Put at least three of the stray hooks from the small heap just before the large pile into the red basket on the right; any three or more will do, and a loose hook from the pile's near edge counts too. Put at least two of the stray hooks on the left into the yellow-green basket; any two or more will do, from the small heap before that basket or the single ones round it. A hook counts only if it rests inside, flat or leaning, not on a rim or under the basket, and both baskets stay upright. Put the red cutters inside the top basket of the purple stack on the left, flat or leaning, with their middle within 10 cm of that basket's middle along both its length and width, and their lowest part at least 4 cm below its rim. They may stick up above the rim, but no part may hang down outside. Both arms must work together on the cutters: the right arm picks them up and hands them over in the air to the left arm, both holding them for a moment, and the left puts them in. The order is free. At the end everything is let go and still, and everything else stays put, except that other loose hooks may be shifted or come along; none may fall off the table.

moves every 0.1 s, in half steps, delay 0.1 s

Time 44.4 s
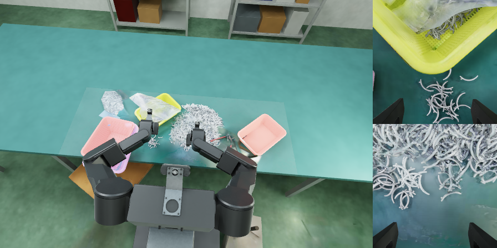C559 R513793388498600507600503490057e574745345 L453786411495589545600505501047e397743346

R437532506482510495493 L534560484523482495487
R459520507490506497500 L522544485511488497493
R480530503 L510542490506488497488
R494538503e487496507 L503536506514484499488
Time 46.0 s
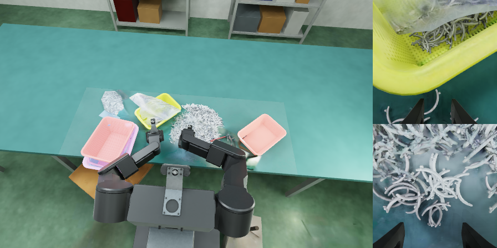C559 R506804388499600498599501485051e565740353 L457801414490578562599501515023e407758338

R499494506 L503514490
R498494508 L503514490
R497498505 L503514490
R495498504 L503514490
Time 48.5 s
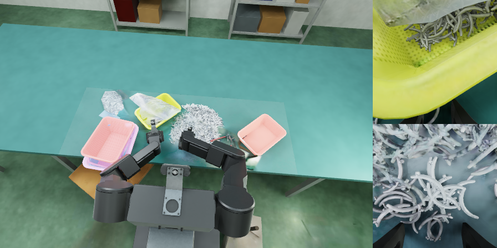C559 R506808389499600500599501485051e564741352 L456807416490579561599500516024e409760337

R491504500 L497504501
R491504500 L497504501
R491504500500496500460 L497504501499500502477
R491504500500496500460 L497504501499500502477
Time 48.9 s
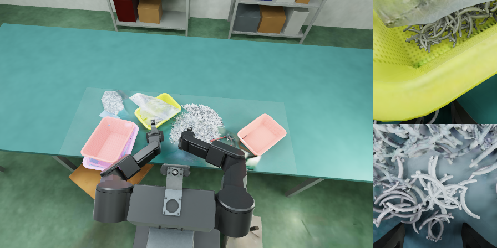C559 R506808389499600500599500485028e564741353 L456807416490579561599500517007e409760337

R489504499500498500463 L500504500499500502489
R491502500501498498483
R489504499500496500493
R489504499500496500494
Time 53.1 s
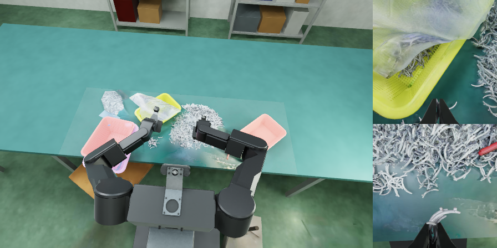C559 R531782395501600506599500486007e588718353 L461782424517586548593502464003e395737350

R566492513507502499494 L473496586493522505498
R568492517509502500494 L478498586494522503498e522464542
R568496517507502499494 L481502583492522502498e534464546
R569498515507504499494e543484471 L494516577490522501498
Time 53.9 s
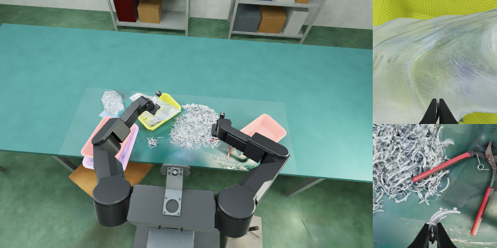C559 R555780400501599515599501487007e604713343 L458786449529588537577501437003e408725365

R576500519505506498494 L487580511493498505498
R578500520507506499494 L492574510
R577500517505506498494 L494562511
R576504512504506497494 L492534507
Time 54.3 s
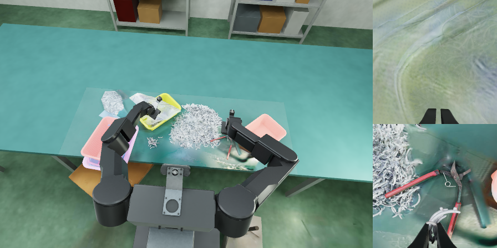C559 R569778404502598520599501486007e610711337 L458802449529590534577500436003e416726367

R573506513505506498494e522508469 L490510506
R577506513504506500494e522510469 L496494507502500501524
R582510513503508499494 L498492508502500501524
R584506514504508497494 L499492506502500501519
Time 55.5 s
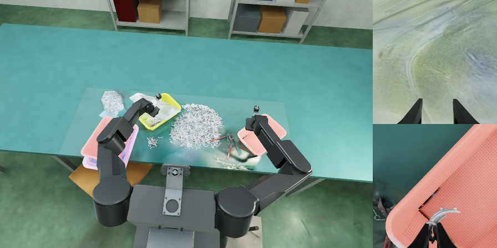C559 R603778412504595531599501485007e619708326 L457787448526591532577501437026e409725365

R578508511503506499494 L513448455
R574528511503508499494e497520496 L522484427498506499500
R569542508504508497494e493528501 L523498421496506500500
R540572502 L526496423496506498500
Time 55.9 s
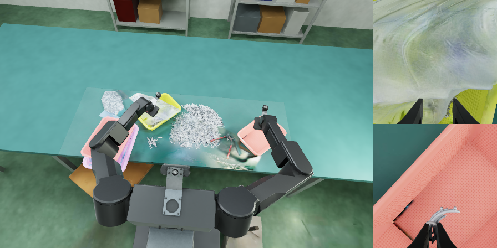C559 R617780415505593535599501483007e619709326 L458781438523592532578502437026e401728359

R520588497 L526492423496506498500
R496588503 L520496427
R487588502 L519498424496504498500
R496588500 L518498421496502500500
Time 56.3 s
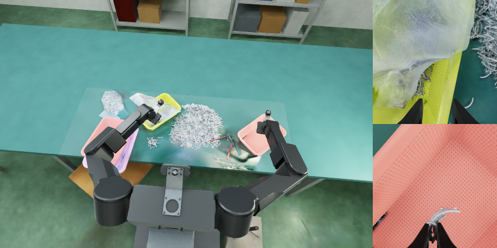C559 R620793415506593536598501482007e616715328 L461780424523593529577501436026e396732354

R500584496 L517498427497504501500
R498556495 L515512435
R493528496 L510528440497502501500
R491514500497500501524 L502554451
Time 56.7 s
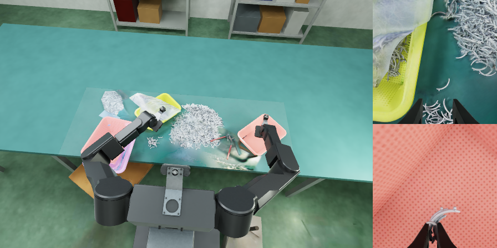C559 R622802415506594535598500481007e612719330 L464781413523593528577501436026e393736349

R488512500499500502524 L499566470e497516485
R490512501500500500519 L494576483e503514490
R488512500 L487582491495500504500
R485484498 L491580500495498504500
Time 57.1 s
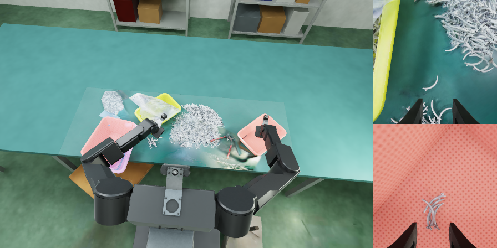C559 R622802415507594534598500480029e613718330 L464794410523593529576502435026e394739347

R485452498 L502574501494498503500
R480454503 L512550500
R497438505e520486477 L507528495
R493434501e520486477 L497516494
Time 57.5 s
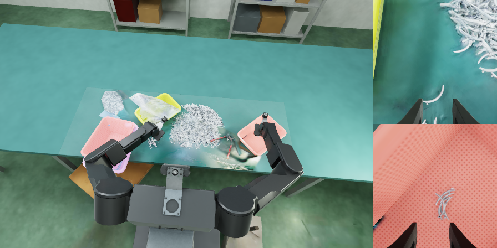C559 R620794414507594533598499481029e615715328 L465800411523593528576501435026e395741347

R485424503 L497514494
R488456500 L497514494
R474462490505504498500 L497514494
R457468470505512498500 L497512494
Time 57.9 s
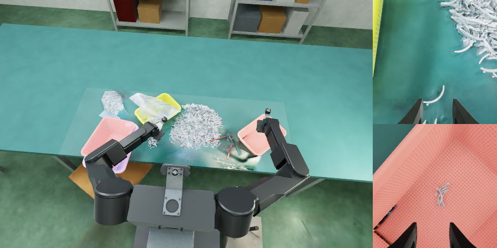C559 R619783413509594534597499477029e619712323 L465800411523593528576501435026e396741347

R439466462507506499500 L497512494
R433486456507506499500 L498510495
R427498455507508499500 L500510496
R428506453504506500500 L500508496
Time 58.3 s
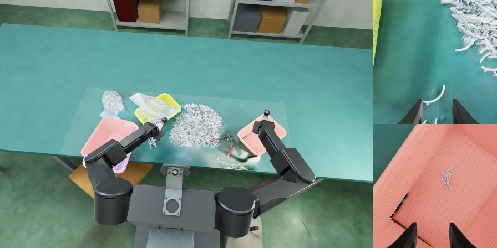C559 R608779404515592537594499466029e622713317 L464801411522594527576501435026e396741347

R430502452506506501500 L500506496
R436500451507510499500 L502504496
R437500452505510498500 L502504496
R431502455507508499500e490538492 L502504496
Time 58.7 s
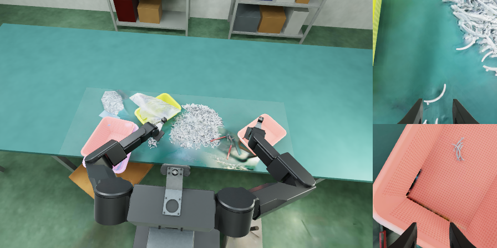C559 R599778394522589539590498456029e622717314 L464801411522594527576501435026e396741347

R426502457509508500500e486546497 L502506496
R422508455505508503500 L502504496
R409510461507502504500 L502502496
R411510462508500502500 L503502499
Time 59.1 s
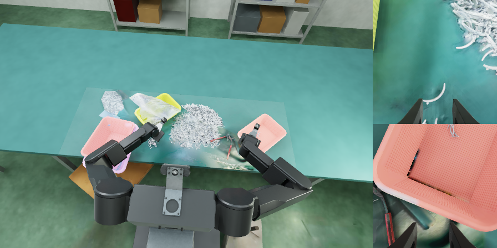C559 R591777387527586542585498448029e621722314 L464802410522594527576501435026e396741347

R417518456504500502500
R419524469503490504500
R427524480503482504500
R443526480499484502500
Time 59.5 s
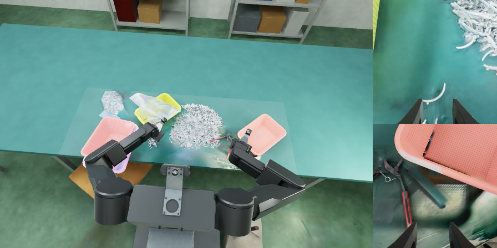C559 R580779380527585545587499450029e617727316 L464802410522594527576501435026e396741347

R451524485499486502500
R457518490501490503500e481536497
R466516491498494504500e483534493
R466522491497492505500
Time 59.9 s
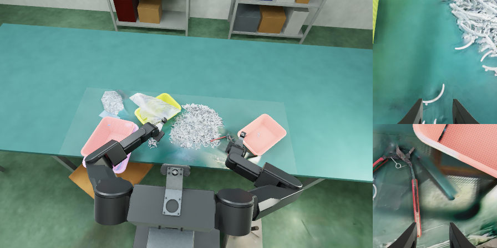C559 R574782378524585547590498457029e616730315 L464802410522594527576501435026e396741347

R472514501501490503500
R475514500501492503500
R473514499501492503500
R472516496500492504500
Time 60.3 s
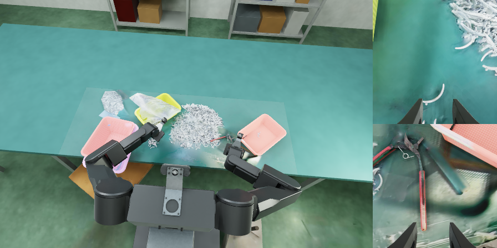C559 R573783378521585548592498461029e615732314 L464802410522594527576501435026e396741347

R471514498501492503500
R478510499
R479506500e490520497
R482508499e490518497
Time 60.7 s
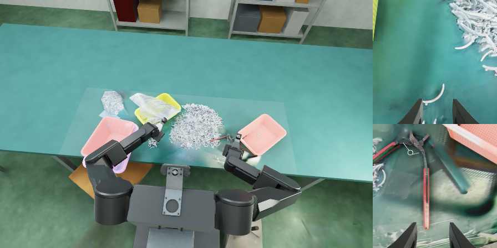C559 R571784378521584550593498464029e615733313 L464802410522594527576500435026e396741347

R481512497
R484508500
R486506501
R486506501
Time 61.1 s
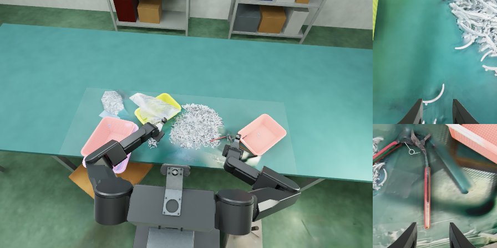C559 R571784378520585549593499465029e615734313 L465802410522594527576501435026e396741347

R486506501
R486506501
R486506501
R488506500
R494504499
hold
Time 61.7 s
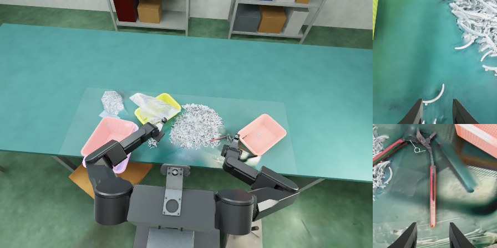C559 R569785378519585549594500465029e614735313 L465802410522594527576500435026e396742347

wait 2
R500522504 L504506502
R502546508 L505514503
R507566504 L506518506
R511568504 L504518505
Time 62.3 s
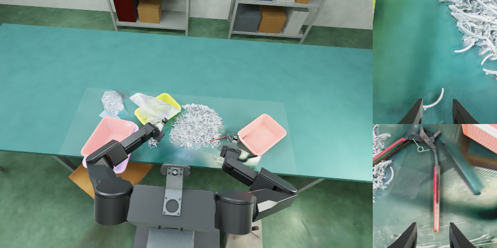C559 R568791379517585551594501466029e612739311 L466804411523594527576500435026e397742347

R515562510 L500516504
R514560512 L500512504
R514550512 L501512503
R515544510e483526489 L503512504
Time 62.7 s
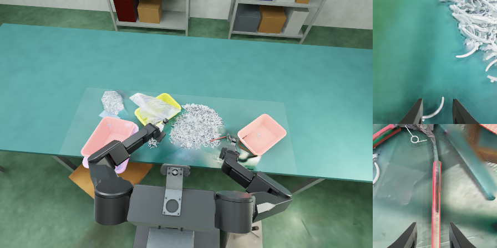C559 R570802381518585550594501466029e609745308 L466807412522594527576501435026e399743348

R511532509e487520491 L499508502
R511526506 L497504501
R507512504
R506506501
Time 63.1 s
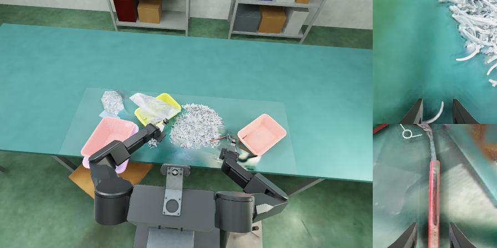C559 R571806383518585550594500465029e607747307 L466807412522594527576500435026e399743348

R503504499497502501472 L497504501500498500474
R503504499497502501472 L497504501500500500474
R502502501500500500485 L496504498499500502487
R502500501500500500492 L497504496
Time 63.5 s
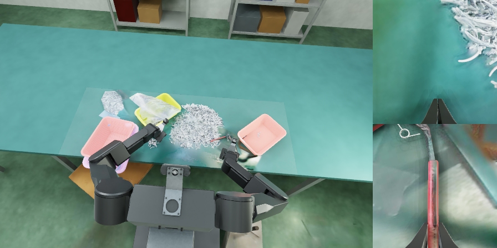C559 R571807383518585549594500465009e607748307 L466807412522593528576501435000e399743348

R502502501500502500492
R504502502500502500492
R498472499 L499472497
R496442498 L499440497
R492408502 L503414504
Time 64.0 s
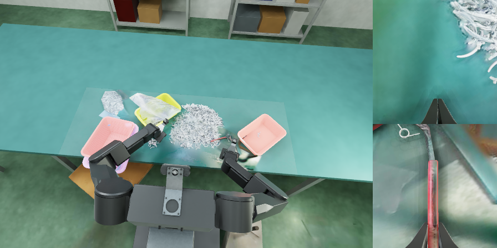C559 R568803381517587545593501463009e608745310 L467805409520595524576500435000e398742348

R492384510506496497492 L500404512505500496500
R500408512507496495492 L496422523507498495500
R497446510506494497492 L499452522507500495500
R498476499e502496501 L498478512
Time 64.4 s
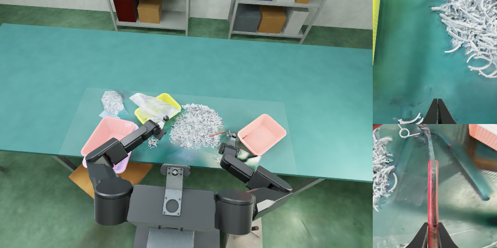C559 R566789382517586548594501465009e610740315 L467796410521594525576500435000e396740349

R505480498e502500496 L494482511
R504480502 L494482511
R500482500 L494482511
R499478502 L494482511
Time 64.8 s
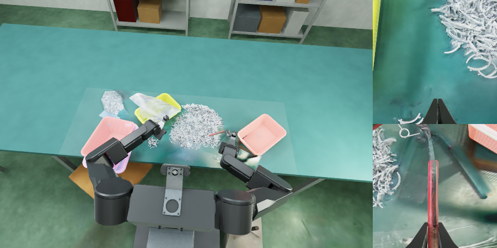C559 R566787382518586547593500464009e610740315 L467796410521594525576500435000e396740349

R499478506 L494482511
R502482508 L496482511
R506490506e502500496 L498484508
R507490504e502502496 L501492503
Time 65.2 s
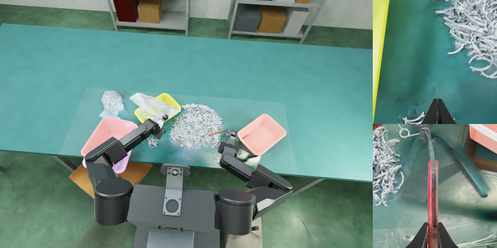C559 R565785382518586548594500465009e610739316 L466794411522594526576500435000e396739349

R508494502 L501494503
R505498498 L499496502
R506498501 L499496502
R506496501 L499496502
R506496501 L499496502
R506496501 L499496502
R506496501 L501496503
R506496501 L501496503
R506496501
R504496502
hold
R477478504500492500492 L497464501503498499500
R453456506500484500492 L496430500504498497500
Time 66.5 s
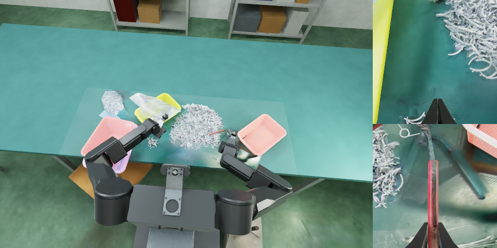C559 R565784382518586547594500466009e610738318 L466793411521594525576500436000e395738349

R436440513504476500492 L494430527507500495500
R435440514504476500492 L492452548507500495500
R444462506502480501492 L489482540
R441468508504480502492e482494533 L482500549500496500500
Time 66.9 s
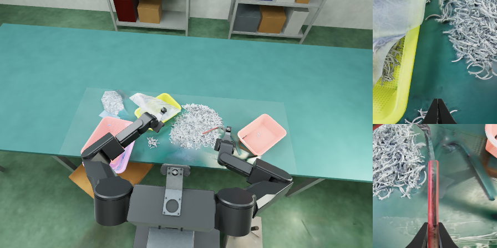C559 R554774384511586550598500480009e608733326 L464781418525592530576501435000e394733352

R440468506502478501492e478492536 L484508562501498498500
R427468508502476501492 L483508577
R425464511502474501492 L483508577501496498500
R423472510502474501492 L484510575501494498500
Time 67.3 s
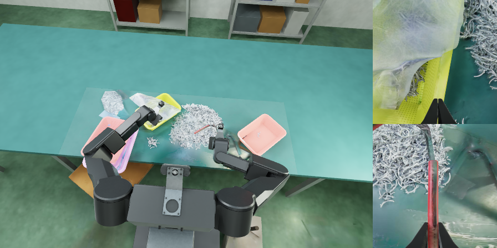C559 R544769385504586551600500493009e605731332 L462780430526591532576501434000e397730356

R426474510502476501492 L480512573500494500500
R424480506500474500492 L483520573
R424478509502474501492 L482528570498496499500
R427480508502476501492e466472550 L481554551497494501500
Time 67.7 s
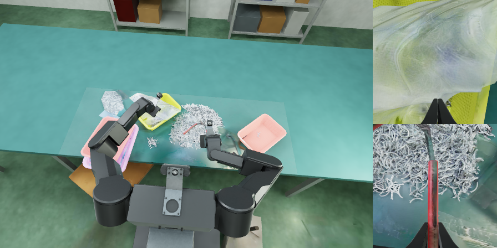C559 R529765386494586551599500512009e598728341 L459781446530589535576500435000e405726363

R428482506500476500492e465466551 L479578534496494503500
R431476510501474498492 L484594512494496506500
R428480511502476501492 L488594505494496506500
R432484508502478501492 L496586500495500504500
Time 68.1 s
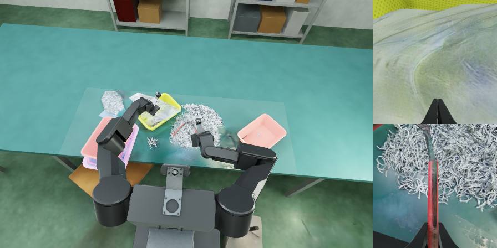C559 R517761386486585550596501527009e593725347 L458792450530588536577500436000e412726366

R437484511500480500492e462470541 L492586498494498506500
R463488509500488500492e476470530 L491556500496498507500
R489490512504496497492 L490526497496498507500
R500500504 L494506499498500504524
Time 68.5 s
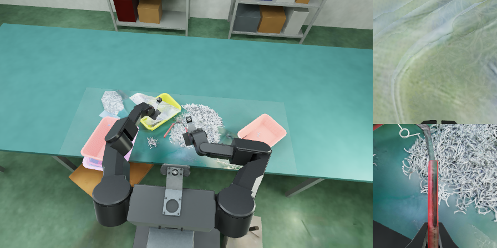C559 R509759387480585548593501536009e588722352 L458803450529589534578499437003e419727368

R501504503 L498504499498500504524
L498506499498500504518
L496508498
L496508498
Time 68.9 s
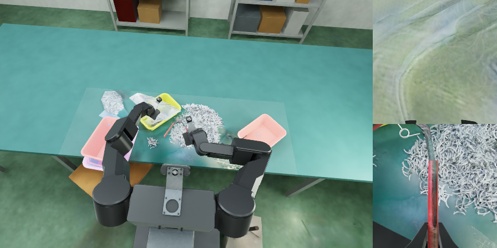C559 R509759388480585548593501536009e588722352 L457802451528590534578499437023e419726368

L499508497
L499508497
L500508496
L502508496
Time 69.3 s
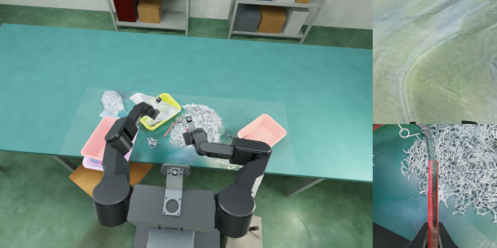C559 R509760388481585548594501535009e588722352 L457802451528590534578499437023e418726368

L503478495
L502448492
L510446494504504497500
Re497484510 L506450489
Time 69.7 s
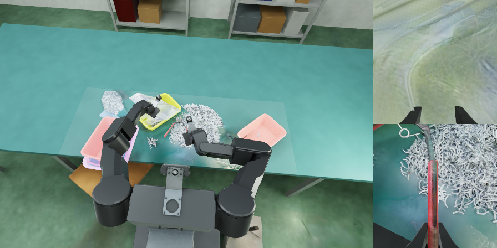C559 R509760388481585548594501535009e588722352 L456794450527590534578501437023e414726367

Re497480510 L512446482
R501492503 L515430481e463510480
R501490503 L510460485e479512484
R500494500 L513474468
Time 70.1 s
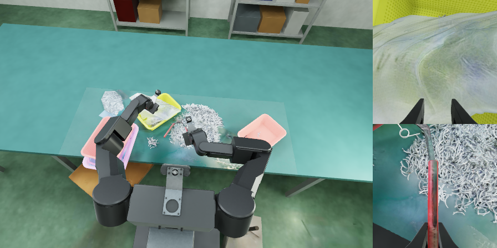C559 R509760388481586548594501535009e588720353 L457780450528589536578501437023e406725364

R500494500 L509482443
R499494502 L509480443
R501494503 L510478444
R500494500e499484506 L516478434
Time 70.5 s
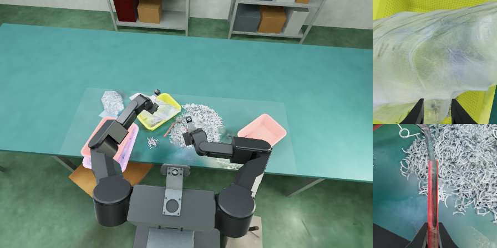C559 R509760388481586548594501535009e588720353 L457774442526590535579501438023e400727359

R500494500e499482506 L517482423
R501492503 L515482424
R500494500 L515478426
R501496498 L517476427
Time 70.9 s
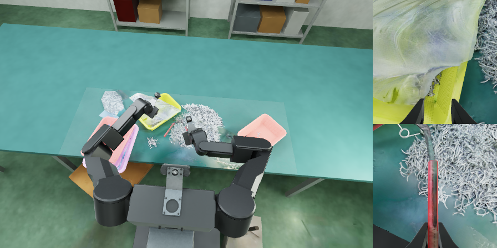C559 R509760388481585548594500535009e588718354 L459767429526590535579501438023e393729354

R501496498 L515478426
R501496498 L515478424
R501496498 L515478424e469490481
R501496498 L518478426e471482486
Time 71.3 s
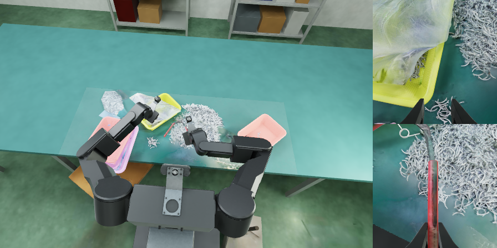C559 R509760388481585548594501535009e588718354 L461760417528589535579499439023e388729350

R501496498 L519478428503502504505
R500496500 L530468434505500498505
L538470434506500497507
L537478436504496497505e500482512
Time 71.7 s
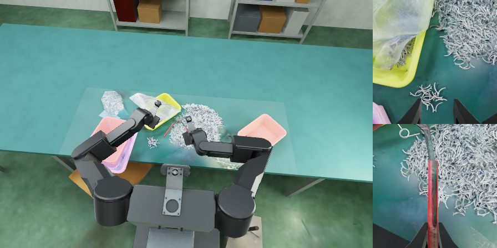C559 R509760388481585549594501535009e588718354 L464753406527588539581501442029e386727349

L531496453e498472515
L528492461504504502508
L522482473505494498508
L531488465505496498505e514480524
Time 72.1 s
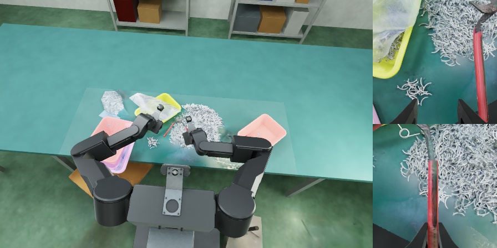C559 R509760388481585549594501535009e588718354 L468751398526587541584500446038e386724351

L533494473e513470526
L527490476502504501507
L520496481501498498507
L524498481
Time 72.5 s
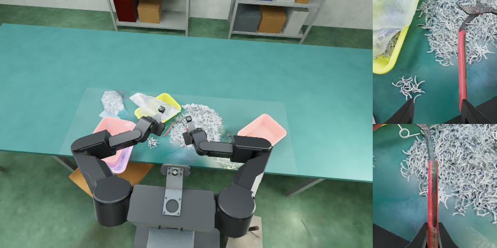C559 R509760388481585549594501535009e588718354 L471748395526586544586500449045e388720355

L524500481503502499500e514468524
L519498486e511458526
L513494484503502504500
L510498485
